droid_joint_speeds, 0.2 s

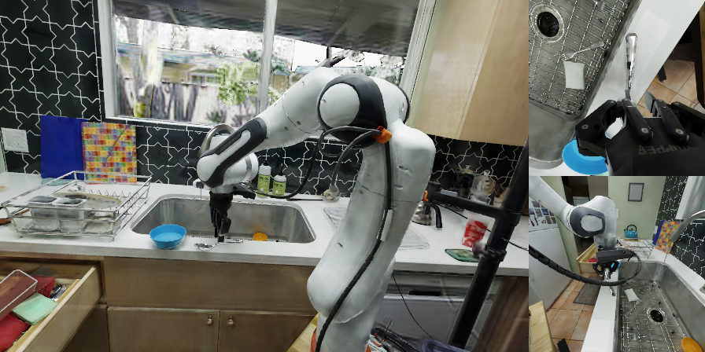R joints -5 -7 -2 -138 2 131 -77, 466 -52 45, -2 0 -100, -93 37 2, 32. Camera -113 492 505, 58 -77 -28, -77 -63 10

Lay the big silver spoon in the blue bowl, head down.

[0.00, 0.06, 0.00, -0.03, 0.01, 0.09, -0.01, 0.64]
